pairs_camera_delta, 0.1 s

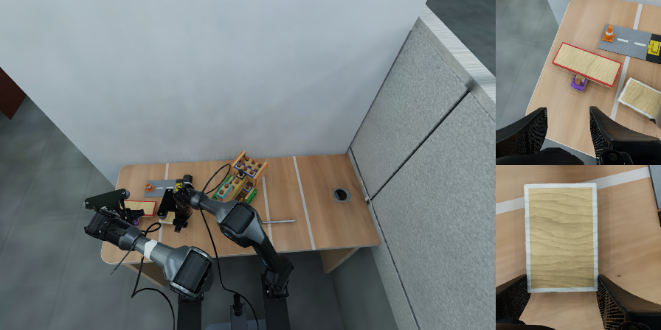R -264 213 1053, -25 51 83, 17 -82 55, 63. L -420 178 853, -27 15 95, 91 -27 30, 42. Camera 1026, 0 -56 -83

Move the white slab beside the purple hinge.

R: position x=-1 y=+1 z=+1 rotation rx=-0.1 ry=+0.0 rz=-0.1 grip=-41 | L: grip=+1
